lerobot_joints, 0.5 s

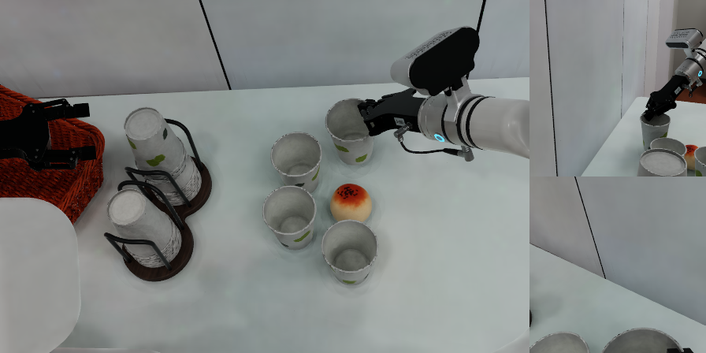R joints 37 84 -144 -41 -19 -36 86, 498 -201 97, 54 58 -61, 66 -74 -12, 3. L joints -22 -91 90 44 62 80 -76, 400 160 205, 32 -89 -34, -94 -33 0, 62. Camera 5 -195 806, 47 16 -87, 7 -99 -15
{"right_j1.pos": 37.2, "right_j2.pos": 84.0, "right_j3.pos": -143.9, "right_j4.pos": -41.0, "right_j5.pos": -19.1, "right_j6.pos": -35.5, "right_j7.pos": 85.8, "right_grip.pos": 5, "left_j1.pos": -22.3, "left_j2.pos": -91.3, "left_j3.pos": 90.2, "left_j4.pos": 44.4, "left_j5.pos": 62.0, "left_j6.pos": 80.5, "left_j7.pos": -75.8, "left_grip.pos": 100}

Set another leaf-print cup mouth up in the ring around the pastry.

{"right_j1.pos": 37.7, "right_j2.pos": 88.3, "right_j3.pos": -142.4, "right_j4.pos": -33.6, "right_j5.pos": -18.9, "right_j6.pos": -38.9, "right_j7.pos": 82.3, "right_grip.pos": 0, "left_j1.pos": -23.6, "left_j2.pos": -92.5, "left_j3.pos": 90.3, "left_j4.pos": 39.0, "left_j5.pos": 62.1, "left_j6.pos": 81.6, "left_j7.pos": -71.8, "left_grip.pos": 100}
